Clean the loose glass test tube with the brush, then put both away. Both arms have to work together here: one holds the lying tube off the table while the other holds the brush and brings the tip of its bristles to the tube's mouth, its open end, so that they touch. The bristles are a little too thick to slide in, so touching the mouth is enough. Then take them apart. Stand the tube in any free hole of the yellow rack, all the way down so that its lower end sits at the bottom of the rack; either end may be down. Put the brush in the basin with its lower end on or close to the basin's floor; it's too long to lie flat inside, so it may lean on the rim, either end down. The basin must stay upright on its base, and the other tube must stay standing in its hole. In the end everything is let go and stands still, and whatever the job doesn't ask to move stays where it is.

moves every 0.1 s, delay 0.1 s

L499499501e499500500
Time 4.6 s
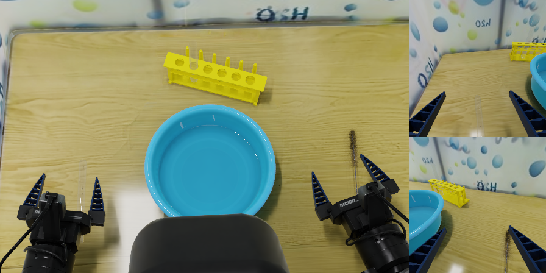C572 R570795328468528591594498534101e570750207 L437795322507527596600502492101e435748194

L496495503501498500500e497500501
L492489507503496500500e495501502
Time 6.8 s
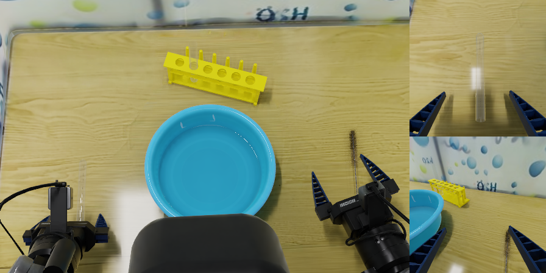C572 R570795328468528591594498534101e570750207 L436815305499582558600500502101e407746208

hold
hold
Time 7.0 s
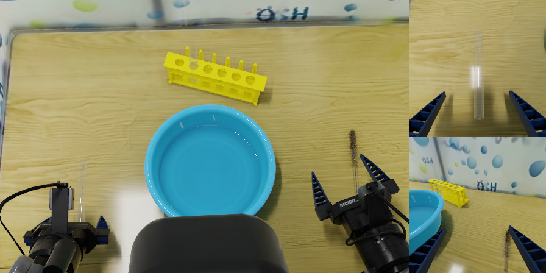C572 R570795328468528591594498534101e570750207 L437815305499582557600500502101e407745208

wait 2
R500498502e501500500
R501493506502501500500e506499502
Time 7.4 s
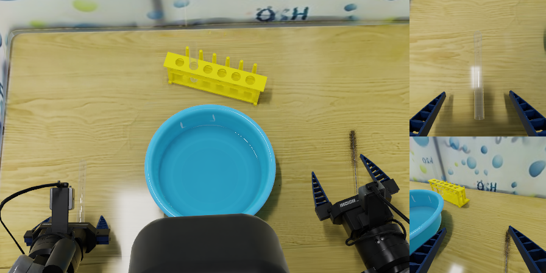C572 R570795328468528591594498534101e570750207 L437815305499582557600500502101e407745209

R503485513504502501500e512498503
R502480518505502502500e517497506
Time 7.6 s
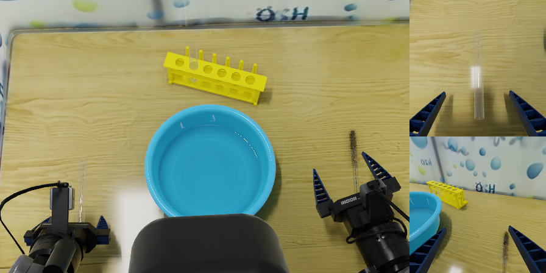C572 R571793330469526592595498532101e572749207 L437815305499582557600500502101e407745209

R503476522506503502500e522495508
R502476523504503503500e525493509
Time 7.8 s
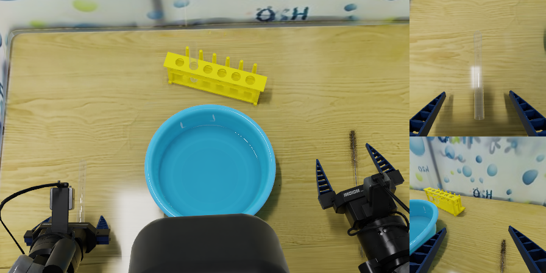C572 R572788334471522593595498530101e576749208 L437815305499582557600500502101e407745209

R502480522502504504500e528491511
R502485520500505504500e530489512
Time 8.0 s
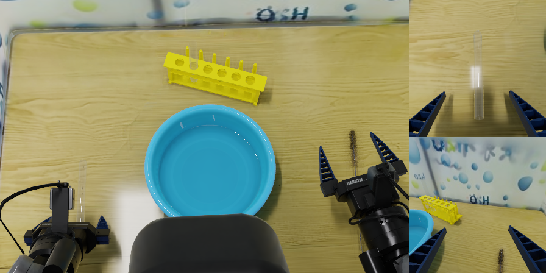C572 R573784338474519595596500526101e581747210 L437815305499582557600500502101e407745209

R501495516496505504500e531487514
R501504512493505503500e532484515
